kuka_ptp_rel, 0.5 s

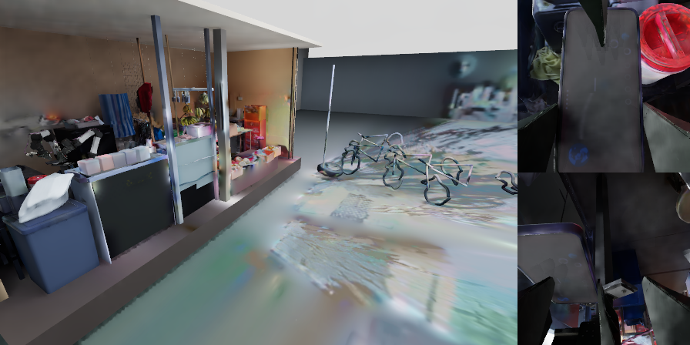R joints 18 114 113 -92 -4 60, 313 -61 441, -8 4 -100, -67 -74 2, 86. L joints -31 65 37 -1 5 2, 289 17 416, 70 -53 -48, -60 -80 2, 79. Camera 2800 2283 1245, -94 -4 -35, -4 100 0

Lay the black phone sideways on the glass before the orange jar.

R: PTP_REL {A1 -1.26, A2 -9.09, A3 -10.65, A4 3.74, A5 3.65, A6 2.26}
R: GRIP(87.0)
L: PTP_REL {A1 33.78, A2 -3.96, A3 2.98, A4 -14.89, A5 25.45, A6 18.64}
L: GRIP(63.8)
